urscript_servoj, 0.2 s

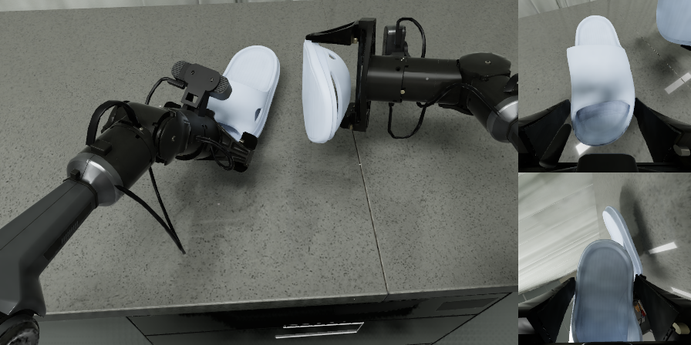R joints 0 114 -89 86 66 12, 471 -77 141, 36 91 -22, -49 -2 -87, 92. L joints -28 104 -80 -6 31 2, 433 62 54, 55 -32 -77, -50 -87 1, 96. Camera 9 24 636, 52 -3 -85, -5 -100 0
servoj([0.0045, 1.9874, -1.5509, 1.5023, 1.1457, 0.2025]) # right
rq_move(20) # right
servoj([-0.4800, 1.8083, -1.3939, -0.0984, 0.5488, 0.0365]) # left
rq_move(10) # left

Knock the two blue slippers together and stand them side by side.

rq_move(63) # right
servoj([-0.4790, 1.8036, -1.3865, -0.1003, 0.5371, 0.0386]) # left
rq_move(53) # left
